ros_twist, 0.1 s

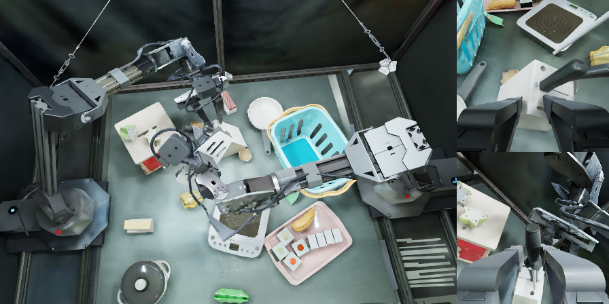R 119 89 242, 88 29 -38, 47 -72 52, 15. L 198 35 137, -66 -30 -69, -40 92 -2, 21. Camera -202 22 878, 38 -2 -93, -9 -100 -2

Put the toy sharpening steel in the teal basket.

right_twist: {linear: {x: 0.004, y: 0.000, z: 0.027}, angular: {x: 0.08, y: 0.02, z: 0.00}}
right_gripper: {position: 0.000}
left_twist: {linear: {x: 0.000, y: 0.000, z: 0.000}, angular: {x: 0.00, y: 0.00, z: 0.00}}
left_gripper: {position: 0.020}
